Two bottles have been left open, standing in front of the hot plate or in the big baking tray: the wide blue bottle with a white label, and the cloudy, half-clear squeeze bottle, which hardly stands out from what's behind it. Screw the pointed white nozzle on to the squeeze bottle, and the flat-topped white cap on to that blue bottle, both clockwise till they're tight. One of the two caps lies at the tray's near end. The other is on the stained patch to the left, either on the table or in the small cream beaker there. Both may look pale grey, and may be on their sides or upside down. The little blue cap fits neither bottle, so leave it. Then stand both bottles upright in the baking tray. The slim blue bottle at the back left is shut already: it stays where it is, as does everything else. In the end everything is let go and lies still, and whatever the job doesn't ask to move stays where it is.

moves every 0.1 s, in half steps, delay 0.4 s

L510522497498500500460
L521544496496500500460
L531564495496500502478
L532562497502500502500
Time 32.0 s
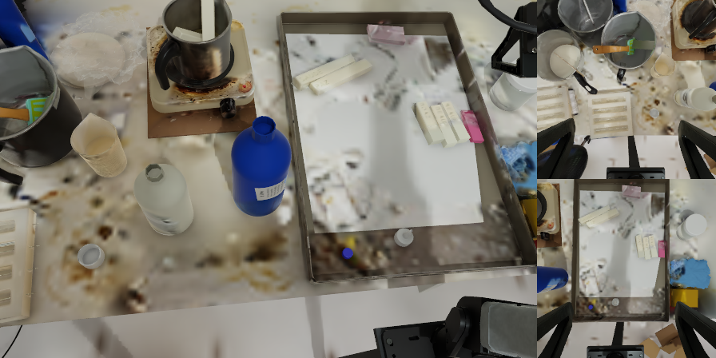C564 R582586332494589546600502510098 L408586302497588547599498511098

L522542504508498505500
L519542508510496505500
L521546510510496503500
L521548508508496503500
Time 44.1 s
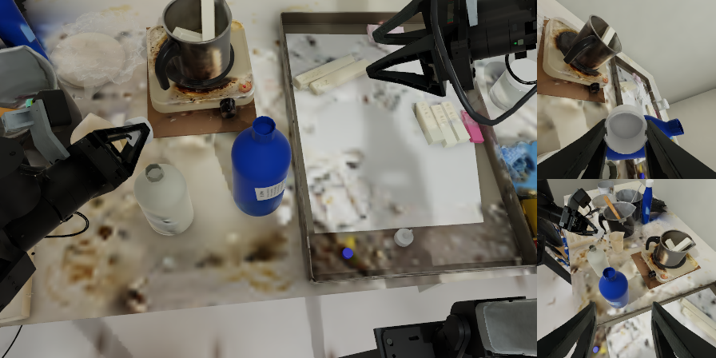C564 R534587332417554514519503598054 L467619324552523582561422484037

R425488482524452537500 L559378478532520441500
R425488482524452539500 L553374477532520441500
R425486482526454539500 L534390483529512453500
R423484482526456541500 L515410488524506466500
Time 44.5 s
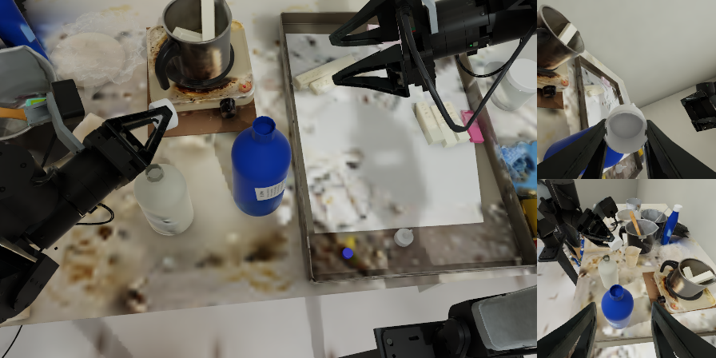C564 R522590331410542495492494599054 L478608323562500578537412470037

R426482480524458539500 L501432492518502478500
R434484481522462539500 L498448496514500485500
R445484484517470534500 L500456498511500487500
R457486484511476529500 L500460498511500489500
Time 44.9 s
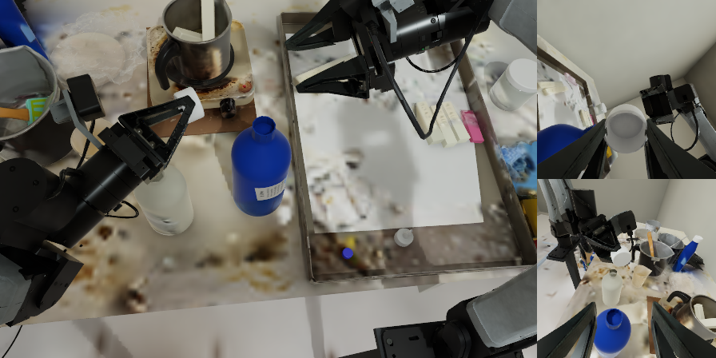C564 R512591329408533480474483595054 L485600321567483573518409462037

R463484486507480525500 L500466498511500491500
R467484489506482521500 L502480498507500495500
R473488489504486519500 L502492498
R477492490500488516500
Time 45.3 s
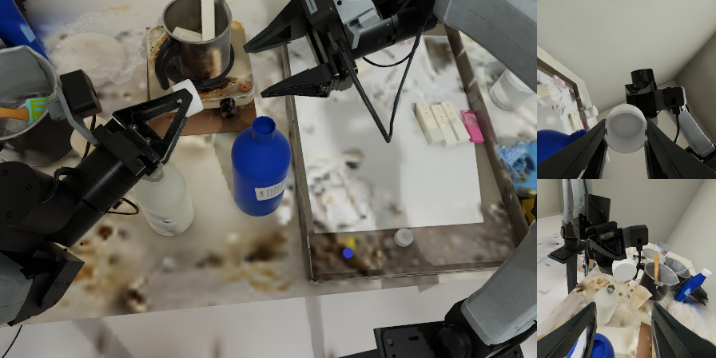C564 R502592327409524467461468586054 L485596321566477572513410459037

R479492488499488514500 L500506502
R477496490497488514500 L500506502
R477496490497488514500 L500506502
R485494488495490512500 L500504502
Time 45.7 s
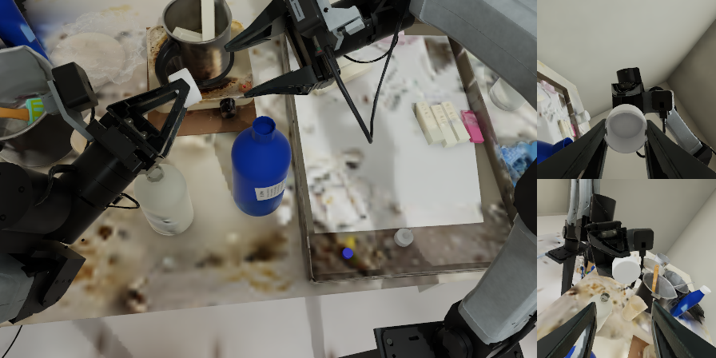C564 R498591327410520462457459581054 L485592321565471570510411455037

R491490491493492509500 L500504500
R495488493493494507500 L500504502
R497490492489496507500 L500504500
R497492490489496505500 L500504500
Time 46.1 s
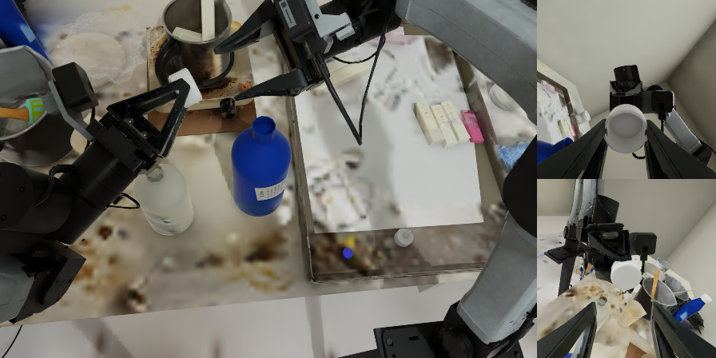C564 R495592326411518459455455577054 L485592321565471570510411455037

R497492490487496505500
R497494492489496505500
R499496494492498503500 L502504500
R498496498
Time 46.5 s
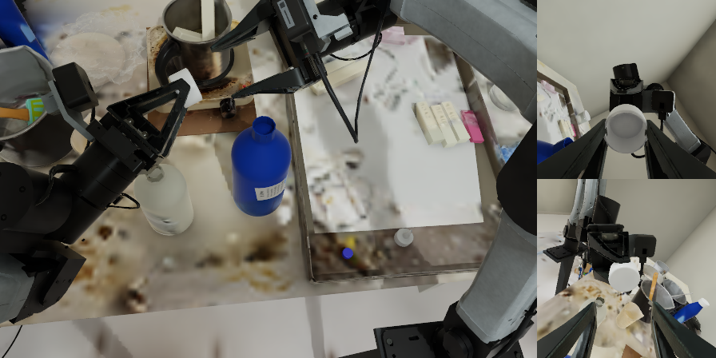C564 R494592326411517458455453576054 L485592321565472571510411455037

hold
hold
hold
hold
